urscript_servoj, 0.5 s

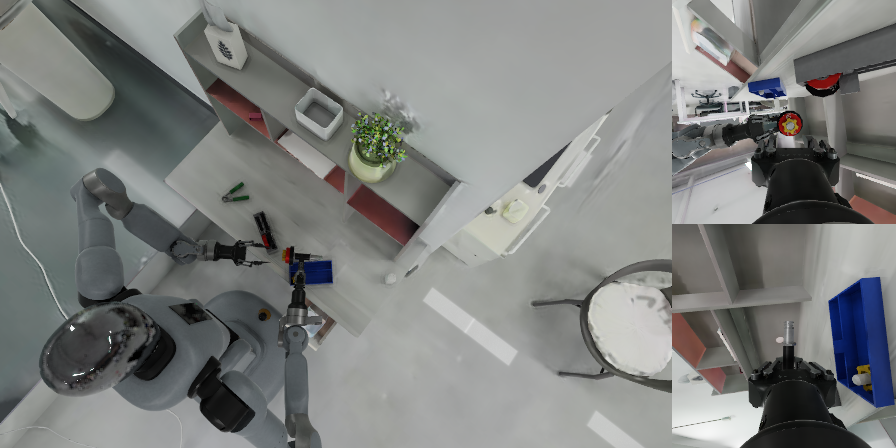R joints -79 47 -13 103 121 5 -20, 412 -64 121, 81 57 -10, -14 3 -99, 22. L joints 15 -31 97 -107 154 40 37, 342 34 143, 58 -81 -10, 82 56 13, 51. Camera 288 -314 1611, 20 15 -97, 62 -79 0
servoj([-1.3724, 0.8216, -0.2243, 1.8001, 2.1064, 0.0906, -0.3553]) # right
rq_move(200) # right
servoj([0.2621, -0.5456, 1.6974, -1.8665, 2.6897, 0.7062, 0.6432]) # left
rq_move(128) # left

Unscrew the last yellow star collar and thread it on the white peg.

servoj([-1.3746, 0.8183, -0.2238, 1.8062, 2.1024, 0.0890, -0.3697]) # right
rq_move(255) # right
rq_move(130) # left
